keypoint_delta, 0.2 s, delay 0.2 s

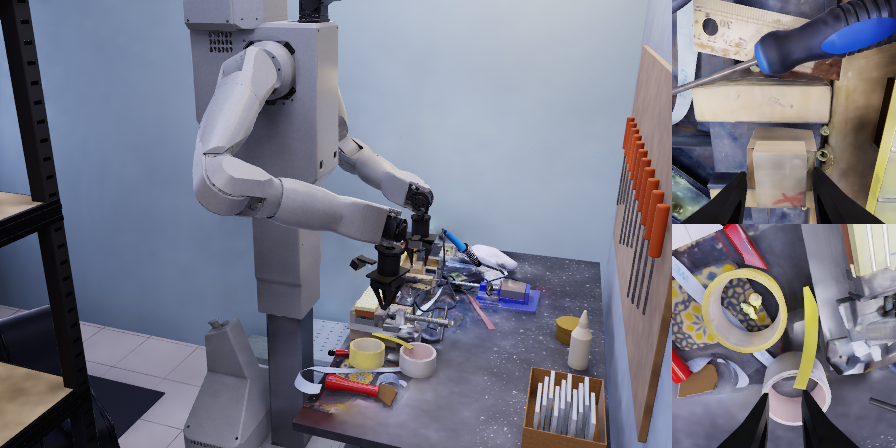R 126 750 1465, -5 100 3, 61 1 80, 20. L 267 826 1905, -1 100 -6, -95 1 31, 41. Base. Camera 912, 0 34 94, 100 0 0

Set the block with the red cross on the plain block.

R500500500503500504497500496 L499499500495500502504501499 B500500500
